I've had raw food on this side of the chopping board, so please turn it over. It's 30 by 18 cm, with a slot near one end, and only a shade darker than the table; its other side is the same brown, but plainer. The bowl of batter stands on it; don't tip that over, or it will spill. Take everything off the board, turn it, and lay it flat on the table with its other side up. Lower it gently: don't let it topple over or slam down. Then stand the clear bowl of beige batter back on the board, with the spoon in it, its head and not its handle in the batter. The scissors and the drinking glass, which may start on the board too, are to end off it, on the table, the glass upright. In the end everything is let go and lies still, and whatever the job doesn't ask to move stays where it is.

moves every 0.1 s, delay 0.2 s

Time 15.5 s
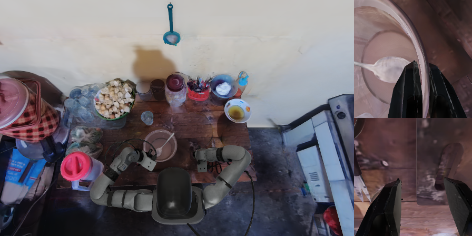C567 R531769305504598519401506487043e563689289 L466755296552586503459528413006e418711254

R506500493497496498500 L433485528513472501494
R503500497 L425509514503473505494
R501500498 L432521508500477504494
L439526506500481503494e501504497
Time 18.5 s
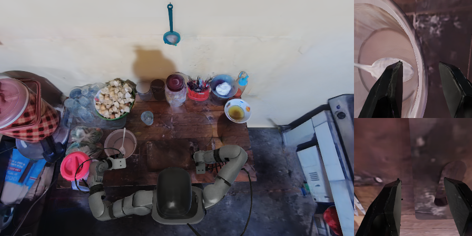C567 R528776305503598520401505491043e561695293 L426767304541583537509537407037e420719241

R500505501501501500460
R500503501501501500460
R501501501500501500472
R502501501500501499475
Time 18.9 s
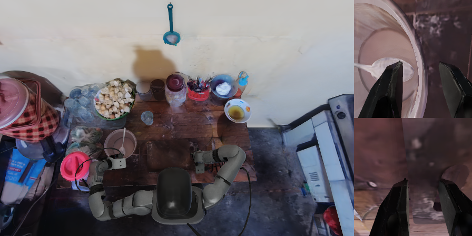C567 R527779306502598521401504491027e560697293 L426767304541583537509537407037e420719241

R502501500500500499475
R502501500500501499475
R501494500
R502487500
R502482500
R498481500
R493487500500499503490
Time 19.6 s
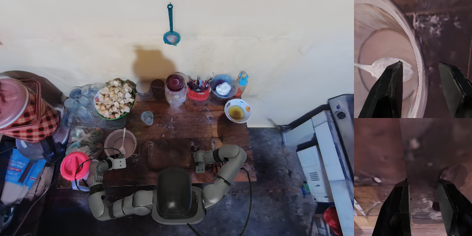C567 R529777306505598521401507492026e561695293 L426767304541583537509537407037e420719241

R491492501501498504490
R491495502501499504490
R492495503501499504490
R492495504501499504490
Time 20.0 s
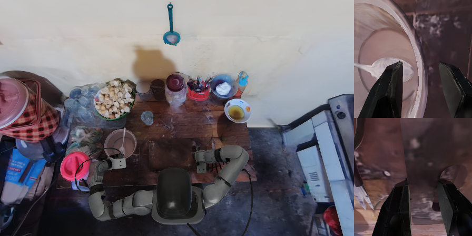C567 R530774305507598520401509492026e562693292 L426767304541583537509537407037e420719241

R492495504502499504490
R494496504502500503490
R497497503
R497498501
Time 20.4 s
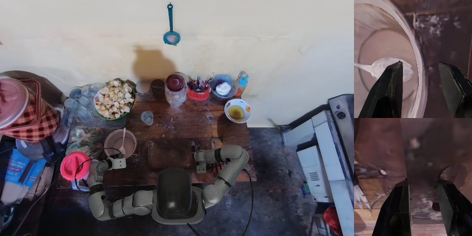C567 R529773306505598521401507491026e562692292 L426767304541583537509537407037e420719241

R498499500
hold
hold
hold
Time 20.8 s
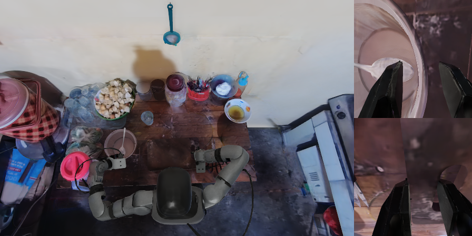C567 R528772306504598521401506491026e562692291 L426767304541583537509537407037e420719241

hold
R496497500499500505490 L495491496
R492493501497500510490 L491481492
R486487502495500518490 L487470490
R482484502493500523490 L486464491504499498500
R480482502492500526490 L487465493505500498500
R478481502492499527490 L490467494505500498500
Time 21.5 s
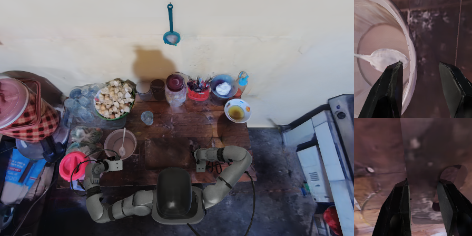C567 R525769306489598517401491492026e564690289 L423762299540585535508534406037e420716239

R478480502492499528490 L504476500507502496500
R478479502492500529490 L517483504510503495500e501494491
R478478502491501529490 L539487511517507492506e503502488
R478478502491501529490 L554488515522510490506
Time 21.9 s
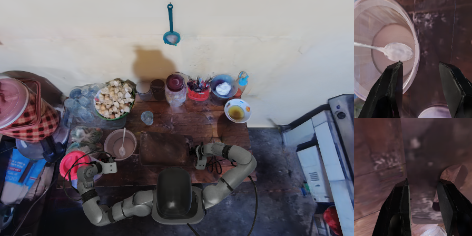C567 R517763306459591507409459494026e568689286 L421753297542582539508539408037e420714236

R478477504491501530490e503515502 L566486520527512488500
R477476504491501530490e501518503 L569490516526513488500
R477473504492500530490 L571491515526514488500
R476470506493500531490 L572492515526514488500
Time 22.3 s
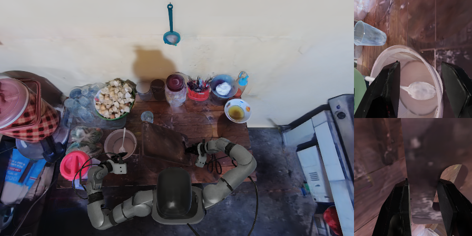C567 R510756307432573498427432502026e568692286 L439748304555564553504562421043e422718233

R478471505492501531490 L573493513525514488500
R480473505492501530490 L573494512525514488500
R481473505493501529490 L571495511524514489500
R482474505493501528490 L568496509522514490500
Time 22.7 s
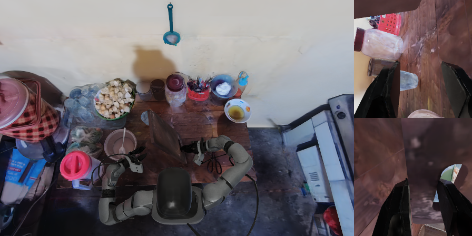C567 R502748307411545492454412511026e567699288 L464743312571535561503584447043e426730237

R487478505495501522490 L554499505517512493500
R490482505496501517490 L541501503512509495500
R495488503498501509490 L523502500506505497500
R498493502499500505490 L513500498503503498500
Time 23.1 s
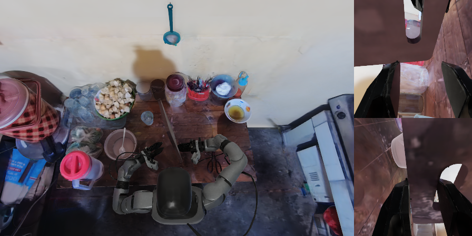C567 R496740308402515490483403519026e564705291 L486740318582511556507596472043e433742246

R500495502e502504498 L506499497
R499496502 L505497497
R499496501 L505497497
R499495501 L505497498
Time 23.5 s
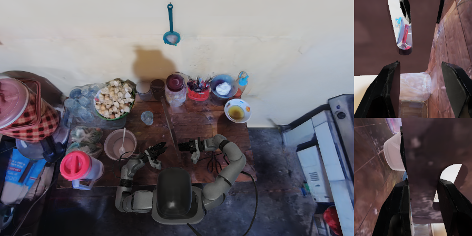C567 R496739308401512490486403520026e563706291 L488741318583510555506596473043e435743248

R499496501 L504497498
R499497501 L503498499
R499498501 L502498499
hold
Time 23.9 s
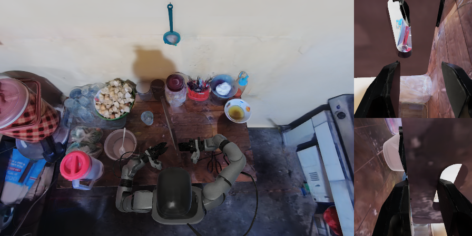C567 R495738308401512489486403520026e564707291 L489740317584509554507596474043e435744248

hold
hold
hold
hold
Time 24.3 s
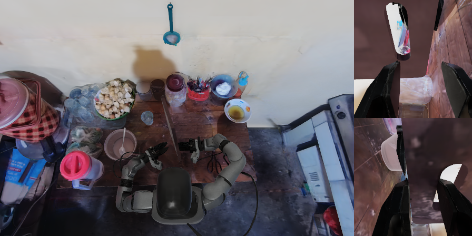C567 R495738309401511490487403520026e563707291 L490740317584508554507596474043e435744249

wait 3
L507502503499500500500
L515504507
L520505508498500501500
L520506506
L518505505
L518503504
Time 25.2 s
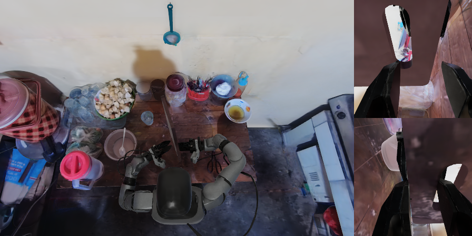C567 R495738309401511490487403520026e564707291 L494740320584507554509596473043e438746251

L511503503
L506503500
L502503499499500501460
L501502499500500501460
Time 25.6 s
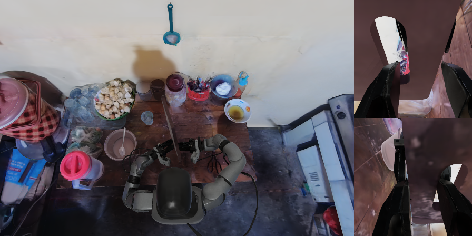C567 R495738309401511490487403520026e564707291 L499740321584508554508596473043e441748253

L501501499500501500472
L501501499500501500475
L501501499500501500475
L500500500500500500475
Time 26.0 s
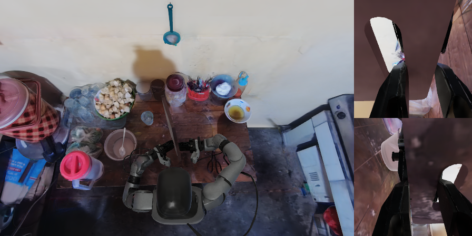C567 R495738309401511490487403520026e564707291 L500741321584509554508596472026e441748253

L500500500
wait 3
R500500500500500500517
R500500500500500500517
R500500500500500499514
R501502499 L500496500
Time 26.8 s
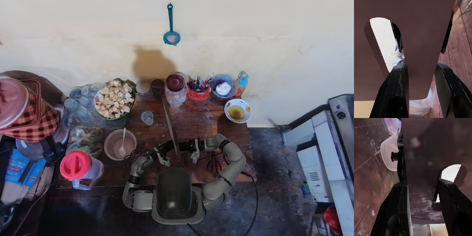C567 R495737309401510490488403520034e564707291 L500742321584510554507596471025e441748253

R501503499 L500496500
R501502499 L500496500
R501502499 L500496500
R513502502 L500497500
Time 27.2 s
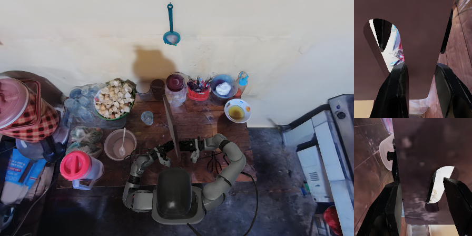C567 R495737309401510490488403520042e564707291 L500742321584511553507595471025e441748253

R524503505 L500497500
R538505505501502498500
R545506502503504496500
R557507494506508493538 L496504502500501506490
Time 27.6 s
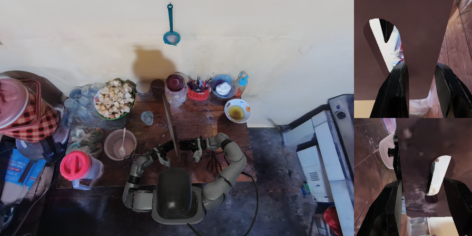C567 R500737310401510491489403520042e565706290 L500742321584509553507596472025e441748253

R564509488509511490538 L491508503499503512490
R568511483510512489523 L485515504498505521490
R567511482511511489505e521492461 L481517504497506525490
R565511484511511489500e515495467 L478519505498506528490
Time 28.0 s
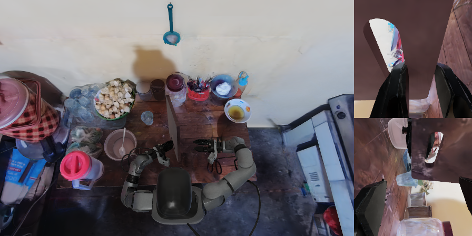C567 R521739310402518506483402514077e573703281 L498744321584518551496596472025e439746255

R563508486511511489500 L478519505497506528490
R549505492510508491500 L478520505497506529490
R538507492506506493500 L477520505497505529490
R522506494502503495500 L476519506497505529490
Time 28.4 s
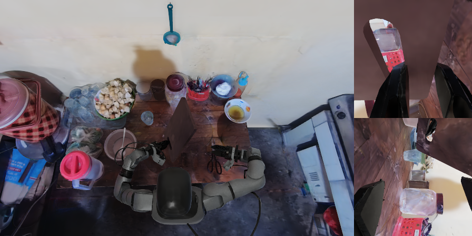C567 R543741306406525523475403504079e579700270 L490751322576548544461587472025e432739261

R513506494499502496500 L475520506497504529490
R507506495498501497500 L473520507497504529490
R506506495498501497500 L472521508498504530490
R506507495498501497500 L471520508498504531490
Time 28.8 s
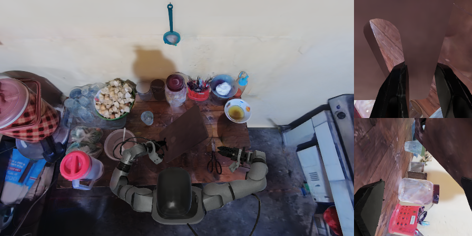C567 R549742306408526528473404499079e579700268 L482758322557574535430566474025e430733268

R505506495497501497500 L471520508498503531490
R503505497 L470520508498503531490
R502503498 L470519509499503531490
R501502499 L473517509499503528490
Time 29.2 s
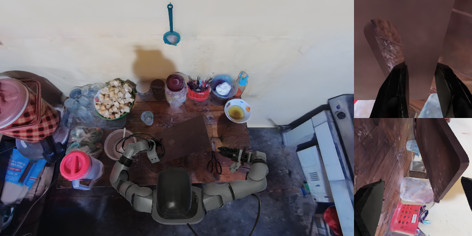C567 R550742306408528528471404500079e580700268 L473766323529591529409536480025e431728275

L474515508499502526490e506488514
L480516508500499518490e503491509
L485519506500498511490
L491519505501496504490
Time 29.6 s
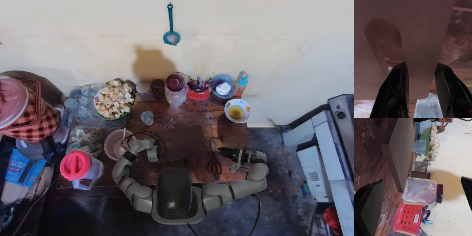C567 R550743305408529528470405502079e580699268 L465772324502597525401505488025e433727280

L493514506501496502490
L493509507502496501490
L494506508502496501490
L493503507502496502523
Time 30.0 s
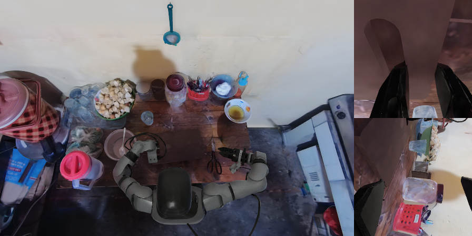C567 R550743305409529528470405502079e580700268 L464779324496597524401499489025e434727280

Re501504497 L493501505501496502523
Re501504497 L492500504501496503518
R499497502 L490500504501496503500
R498496503 L490500504501496503500
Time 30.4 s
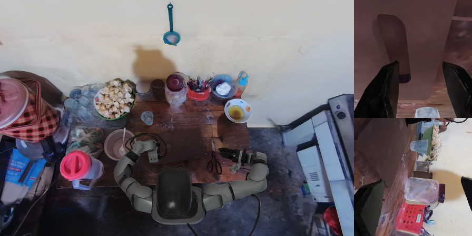C567 R550744304409530528469405503079e580700267 L465780325498597525401501488046e435728280

L489500504500497504500
L490500503500497503500
L493500502500498502500
L497500501
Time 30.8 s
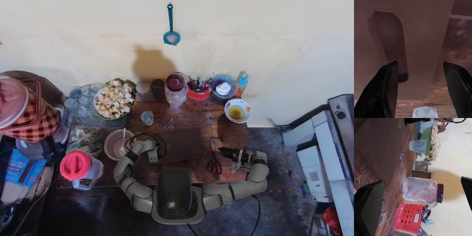C567 R550743305409530528470405502079e580700267 L463780325497597525401500487046e434727280

hold
hold
hold
hold
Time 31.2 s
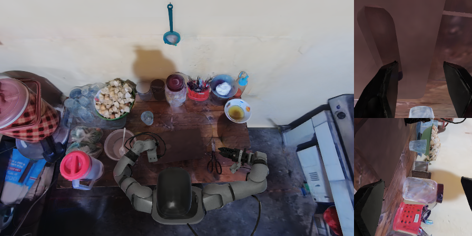C567 R550743305409529528470405502079e580700267 L462780325495597525401499486046e434727280

hold
L500491500
L500483500
L503474499
L505471498
L504469494500497495500
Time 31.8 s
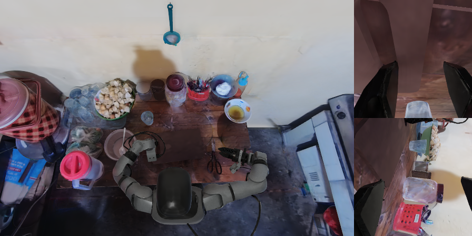C567 R550743305409529528470405502079e580700267 L461777326493597525401497485047e433726280

L502469490501494492500e484480492
L498465482502486486495e474476480
L496464475502482482495
L493467471502477478500
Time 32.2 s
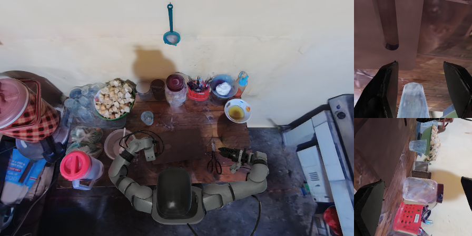C567 R550743305409529528470405502079e580700267 L459766324495596527402501478046e429720278

L488467474504474478500
L481472477504471480500
L478476480505471481500
L474482484505470483500
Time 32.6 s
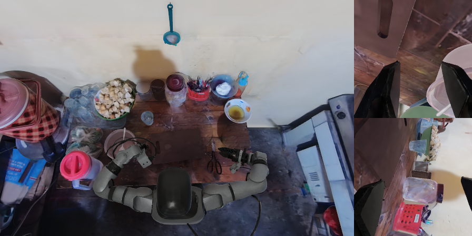C567 R550743305409529528470405502079e580700267 L452756313505595530416520450042e421707263

L472488486504468483500e520455465
L467503483501465480500
L453518475492464485500
L462526474487474491500
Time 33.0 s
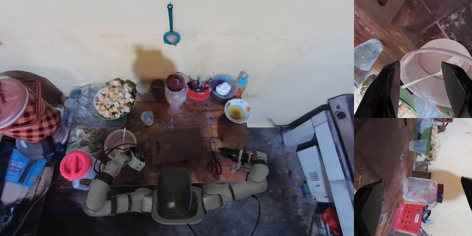C567 R550743305409529528470405502079e580700267 L442745310508590543442540429042e426682247

L479525479488486496500e495517491
L491518485491494499500e498508497
L494509493496497500500
L495508493496498500500
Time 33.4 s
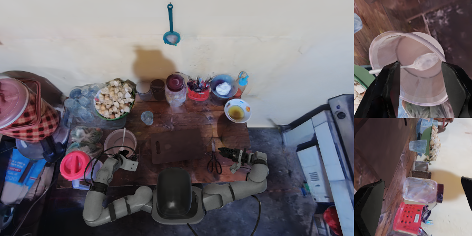C567 R550743305409529528470405502079e580700267 L433749305508591541466541415042e423689239

L496504496
L498501499
hold
hold
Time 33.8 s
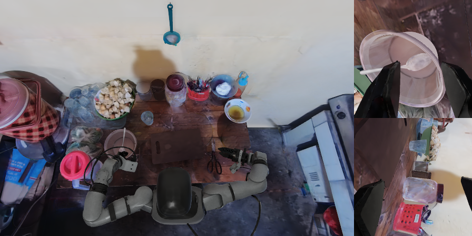C567 R550743305409529528470405502079e580700267 L432751303507592538468538413042e423690239

hold
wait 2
L488499498497501496500
L477499495494502493500
L463501493492502486500
